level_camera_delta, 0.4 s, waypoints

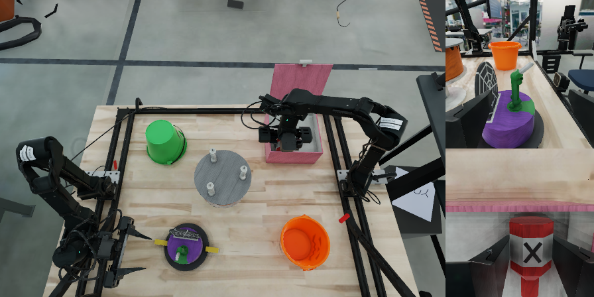R 207 829 413, -1 99 -14, -100 0 2, 36. L -242 761 31, 99 9 -9, -9 0 -100, 74. Camera 919, -2 90 44, 100 2 0

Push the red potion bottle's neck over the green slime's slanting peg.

R500477500500500500464 L500500500500500500501
